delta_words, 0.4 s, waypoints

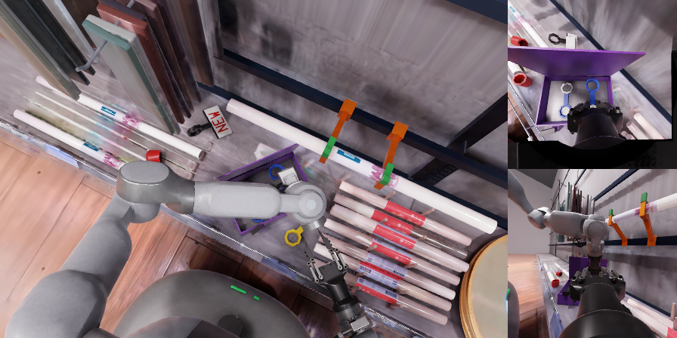R 146 1082 157, -42 -7 90, 90 -10 41, 39. L 90 1215 316, -9 93 36, 91 -8 42, 16. Camera 1291, 0 96 29, 100 0 0

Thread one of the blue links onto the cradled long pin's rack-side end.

R right 0 tipaway 0 open 1 L right 10 up 46 near 25 tipaway 2 tipright 1 close 16
